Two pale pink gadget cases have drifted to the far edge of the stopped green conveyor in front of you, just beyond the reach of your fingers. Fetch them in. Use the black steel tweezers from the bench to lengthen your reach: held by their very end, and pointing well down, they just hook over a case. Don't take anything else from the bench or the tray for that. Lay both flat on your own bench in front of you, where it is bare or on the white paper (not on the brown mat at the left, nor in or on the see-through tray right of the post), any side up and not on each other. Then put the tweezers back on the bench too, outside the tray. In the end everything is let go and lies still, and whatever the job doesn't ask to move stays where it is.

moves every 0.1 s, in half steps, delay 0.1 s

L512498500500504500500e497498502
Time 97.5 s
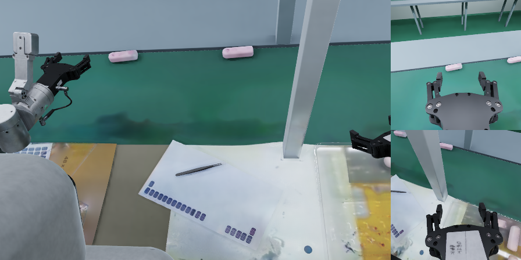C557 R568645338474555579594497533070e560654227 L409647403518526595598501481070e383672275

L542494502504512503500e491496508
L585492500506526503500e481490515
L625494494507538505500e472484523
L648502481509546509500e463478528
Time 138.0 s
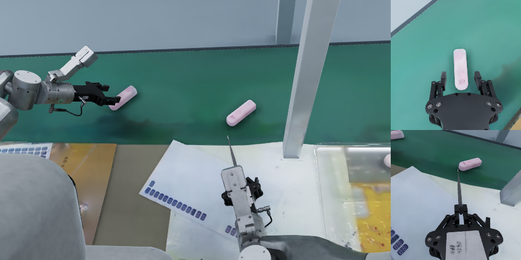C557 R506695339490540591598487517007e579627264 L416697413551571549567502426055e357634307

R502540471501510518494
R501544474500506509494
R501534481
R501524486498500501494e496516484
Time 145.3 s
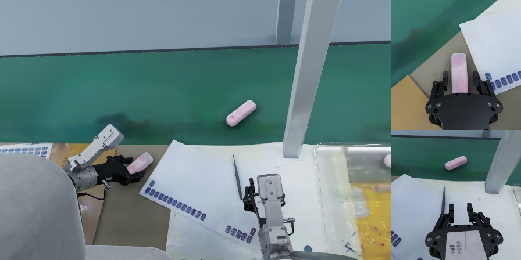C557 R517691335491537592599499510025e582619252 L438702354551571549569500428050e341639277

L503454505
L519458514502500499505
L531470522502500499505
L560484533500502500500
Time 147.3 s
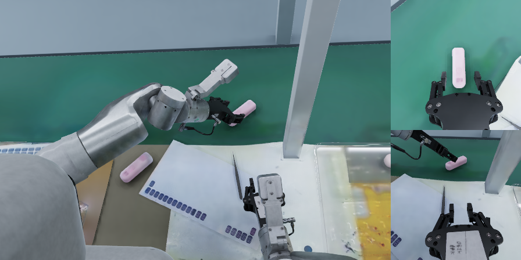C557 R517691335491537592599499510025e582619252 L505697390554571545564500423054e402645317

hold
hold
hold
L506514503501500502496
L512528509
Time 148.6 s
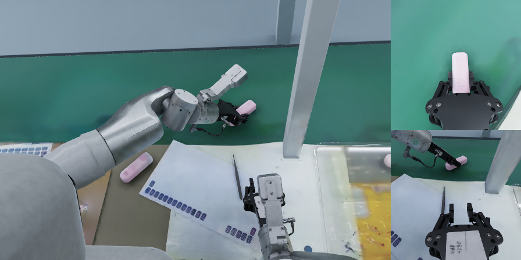C557 R517691335491537592599499510025e582619252 L510707395554571544563501422030e413643317

L501502497500500500486
L499502498500500500486
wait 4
L496490497
L494480494
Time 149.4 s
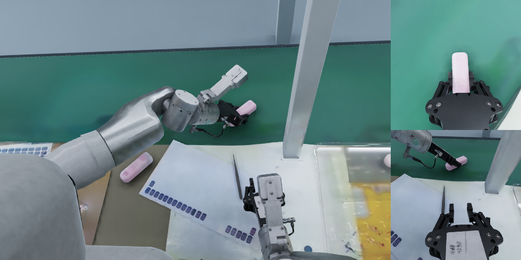C557 R517691335491537592599499510025e582619252 L509707395554571545563501422030e412643317

L489464485
L486452478
L476458465
L467470454
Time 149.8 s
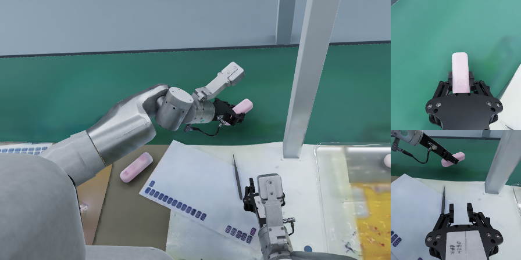C557 R517691335491537592599499510025e582619252 L506700391553572545563502422030e405645317

L448490433499498498490
L435498417
L430504404e406532454
L427502403e405522450
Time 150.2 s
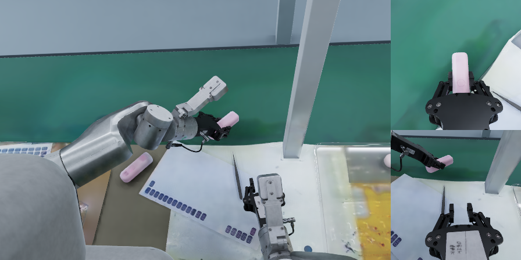C557 R517691335491537592599499510025e582619252 L495698377553571546564502423030e390652310

L434502411
L441504419497498499490
L450506436
L459510443
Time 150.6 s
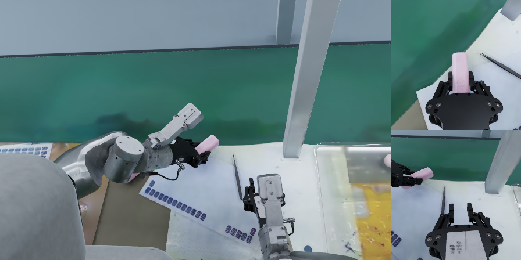C557 R517691335491537592599499510025e582619252 L482698360553571546565501424030e374655301

L470518462
L481526474
L488524484
L495518487
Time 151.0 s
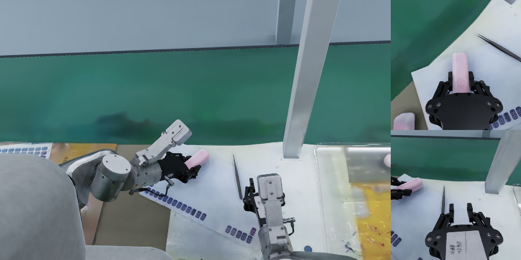C557 R517691335491537592599499510025e582619252 L476702353553571546565501424030e367656295

L499508494
L500502496
hold
hold
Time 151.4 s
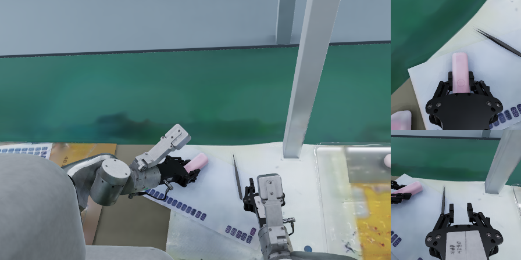C557 R517691335491537592599499510025e582619252 L476704352553572546565501424030e366656294

L500500500500500500521
L502498499500500500521
L491454491500500500517
L480412481500500500505
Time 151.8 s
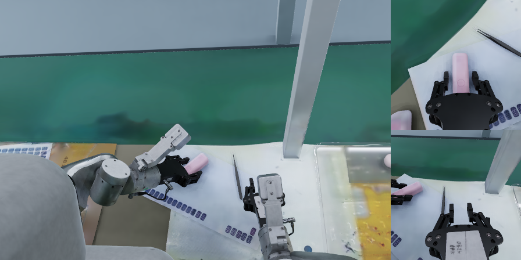C557 R517691335491537592599499510025e582619252 L475702351553572545565501424047e366656294

L476388486
L477388483
L486432492e486480512
L498474501e488482511
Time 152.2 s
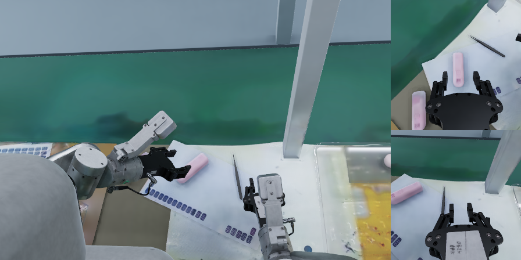C557 R517691335491537592599499510025e582619252 L471683347553572545565500424050e364654294

L496498505
hold
hold
hold
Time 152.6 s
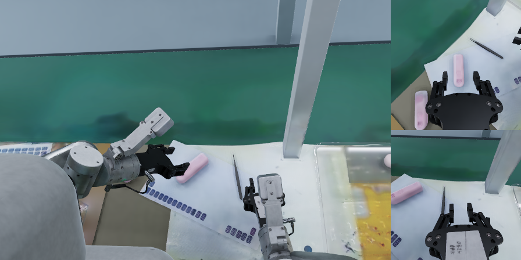C557 R517691335491537592599499510025e582619252 L470681348553571546565501424050e362652295

hold
hold
hold
hold
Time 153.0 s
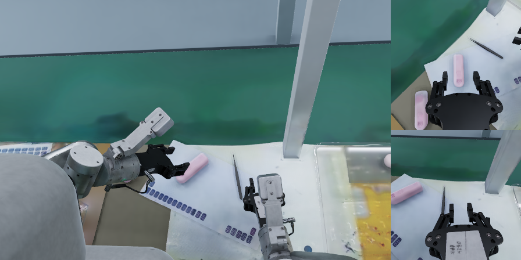C557 R517691335491537592599499510025e582619252 L470681348553571546565501424050e362652295

hold
hold
hold
hold
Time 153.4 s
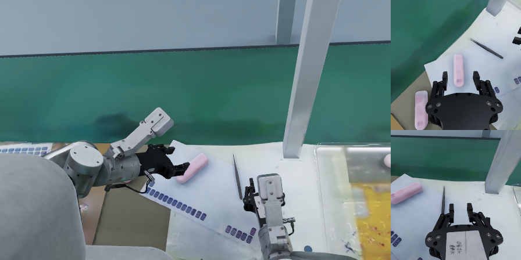C557 R517691335491537592599499510025e582619252 L470681348553571546565501424050e362652295

hold
hold
hold
hold
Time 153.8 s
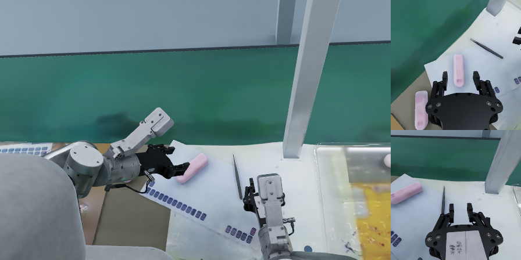C557 R517691335491537592599499510025e582619252 L470681348553571546565501424050e362652295

done
